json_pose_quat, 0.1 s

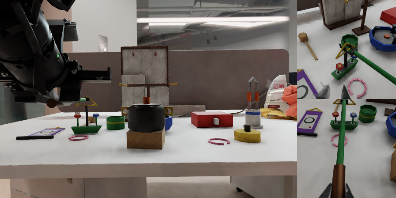R 283 144 108, 88 17 -45, 18 -98 -1, 14. L 415 263 146, 77 -53 -34, -57 -82 1, 14. Camera -32 -14 118, 100 3 -3, 3 -100 -2
{"right": {"position": [0.283, 0.144, 0.108], "rotation": [0.052, -0.847, -0.075, -0.524], "gripper": 0.014}, "left": {"position": [0.415, 0.263, 0.146], "rotation": [0.173, 0.784, -0.242, 0.546], "gripper": 0.014}}

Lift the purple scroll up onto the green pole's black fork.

{"right": {"position": [0.284, 0.140, 0.138], "rotation": [0.053, -0.844, -0.072, -0.529], "gripper": 0.000}}
